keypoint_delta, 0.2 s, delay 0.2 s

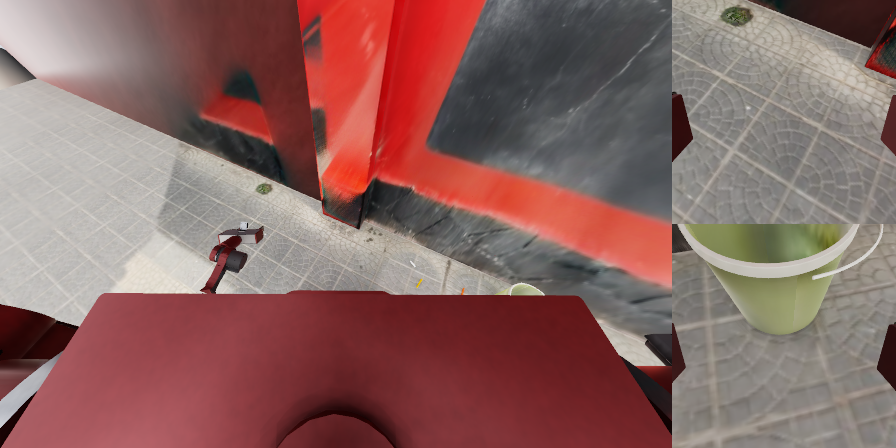R 883 998 28, 47 71 52, 74 0 -67, 92. L -419 791 474, -1 67 74, 100 0 2, 92. Base. Camera 1239, -1 84 53, 100 1 0

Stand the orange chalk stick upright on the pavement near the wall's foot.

R500500500 L500500500 B513515523
